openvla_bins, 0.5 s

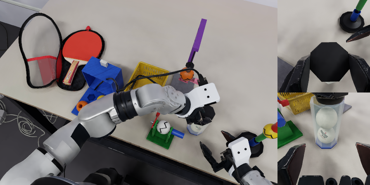R 216 135 637, -40 -57 72, 91 -37 21, 72. L 187 55 616, 74 21 64, 18 86 -48, 50. Camera 687, 0 -48 -88

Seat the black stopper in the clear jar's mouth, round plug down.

128 128 128 128 128 128 215 128 129 129 128 129 127 198
